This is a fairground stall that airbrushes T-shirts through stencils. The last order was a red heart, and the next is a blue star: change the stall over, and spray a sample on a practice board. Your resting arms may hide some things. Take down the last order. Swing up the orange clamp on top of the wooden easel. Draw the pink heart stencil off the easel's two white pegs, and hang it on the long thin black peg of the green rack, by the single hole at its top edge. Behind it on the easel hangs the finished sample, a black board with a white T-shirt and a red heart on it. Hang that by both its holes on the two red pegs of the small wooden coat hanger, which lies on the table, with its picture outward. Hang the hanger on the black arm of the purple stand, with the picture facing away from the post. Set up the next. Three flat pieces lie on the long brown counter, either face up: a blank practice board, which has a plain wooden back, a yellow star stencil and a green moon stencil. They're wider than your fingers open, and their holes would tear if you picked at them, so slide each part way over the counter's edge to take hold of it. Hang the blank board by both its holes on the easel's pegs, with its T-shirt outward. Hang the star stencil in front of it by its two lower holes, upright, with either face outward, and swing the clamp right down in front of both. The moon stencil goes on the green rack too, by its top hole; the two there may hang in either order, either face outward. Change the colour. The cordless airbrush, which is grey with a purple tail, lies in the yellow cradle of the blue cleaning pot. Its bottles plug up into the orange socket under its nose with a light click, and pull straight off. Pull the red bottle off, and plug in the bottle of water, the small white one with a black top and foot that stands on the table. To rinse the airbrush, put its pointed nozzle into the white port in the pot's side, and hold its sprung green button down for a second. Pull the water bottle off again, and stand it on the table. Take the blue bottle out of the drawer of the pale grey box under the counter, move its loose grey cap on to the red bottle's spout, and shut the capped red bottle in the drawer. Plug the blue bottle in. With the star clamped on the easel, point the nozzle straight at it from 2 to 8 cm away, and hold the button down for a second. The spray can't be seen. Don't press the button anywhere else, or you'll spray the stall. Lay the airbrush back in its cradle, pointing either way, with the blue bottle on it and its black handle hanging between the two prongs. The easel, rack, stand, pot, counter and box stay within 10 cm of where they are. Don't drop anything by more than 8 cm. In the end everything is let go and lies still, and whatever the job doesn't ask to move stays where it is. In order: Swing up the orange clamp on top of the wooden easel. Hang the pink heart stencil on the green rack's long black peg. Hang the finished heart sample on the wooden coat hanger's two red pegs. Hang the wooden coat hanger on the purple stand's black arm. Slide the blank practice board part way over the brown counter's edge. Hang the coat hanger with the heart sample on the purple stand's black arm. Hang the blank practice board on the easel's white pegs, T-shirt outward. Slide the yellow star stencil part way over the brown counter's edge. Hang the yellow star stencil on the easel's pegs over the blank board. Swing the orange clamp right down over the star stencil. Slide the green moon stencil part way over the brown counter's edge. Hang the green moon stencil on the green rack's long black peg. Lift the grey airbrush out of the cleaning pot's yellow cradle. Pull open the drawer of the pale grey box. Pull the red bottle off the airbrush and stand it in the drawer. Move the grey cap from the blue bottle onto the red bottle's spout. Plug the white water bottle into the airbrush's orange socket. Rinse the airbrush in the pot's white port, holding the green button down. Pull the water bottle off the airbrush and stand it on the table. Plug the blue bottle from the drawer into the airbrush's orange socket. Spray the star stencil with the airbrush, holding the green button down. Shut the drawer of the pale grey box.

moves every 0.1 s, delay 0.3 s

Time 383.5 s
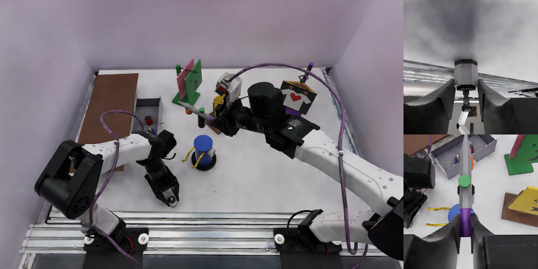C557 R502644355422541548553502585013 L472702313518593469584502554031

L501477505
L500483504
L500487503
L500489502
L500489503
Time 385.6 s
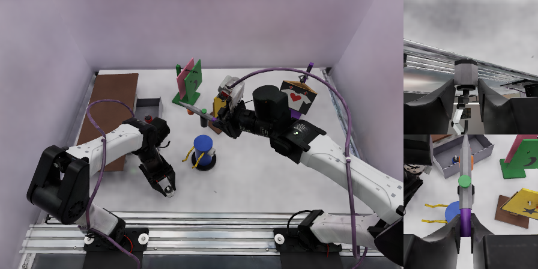C557 R505642352422538549550490586013 L470691321520594474580499560031

R500528494509495489490 L503466564506477491490
R500520499505498493490 L506463567508478488490
R500513500504499496490 L508460571510479485490
R500510501503500497490 L507460567510481485490
R500510500502500497490 L506461562510483485490
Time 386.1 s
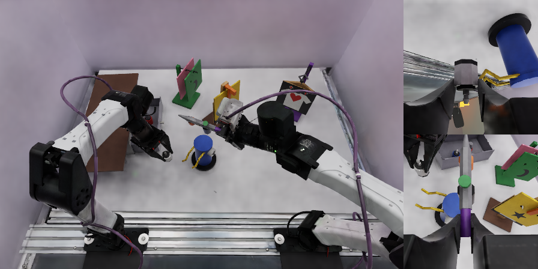C557 R506645347421538548537468587013 L468675347530595496561484578031

R500510500 L510468545510488489490
R500510500 L514473531510491493490
R500509499 L519488513505495496490
R500507500 L521498504502497497490
R500504500 L524499498502499497490
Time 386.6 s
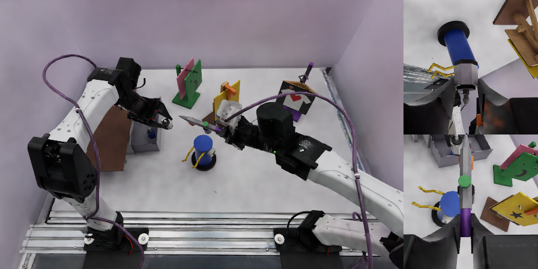C557 R506646347421538549537465586013 L469660368541590515540468586031

L524497497503500497490
L517498499503500498490
L510498502504499498490
L505499505504499498490
L502499506504499498490
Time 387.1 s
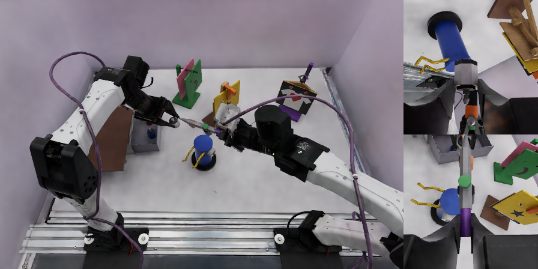C557 R507648347422539549536464586013 L475658367542589515537468587031

L503499505504500499490
L502500505504500499490
L502500505504500499490
L502499503
L502499503
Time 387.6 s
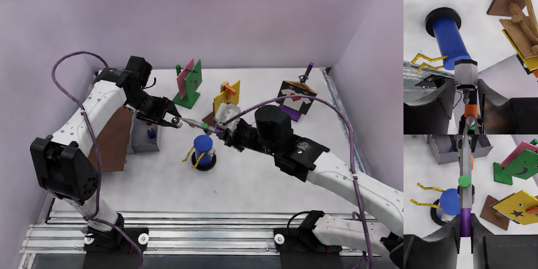C557 R507648347422539549536464586013 L477658367542589516537467587031

L501499502
hold
hold
hold
hold
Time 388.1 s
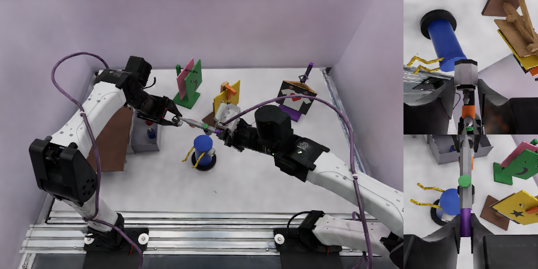C557 R507648347422539549536464586013 L477658368543588519536464586031

L504501498
L508501497
L512501496500499499490
L513501496
L514501496
L514500497
L516500497
L516501497
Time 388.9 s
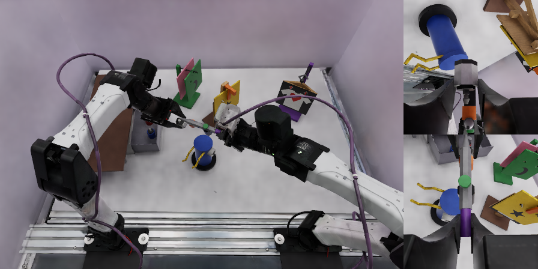C557 R507648347422539549536464586013 L481658366544588518537464586031

L510500499
L509500499
L508500499
L508501498
L509501497
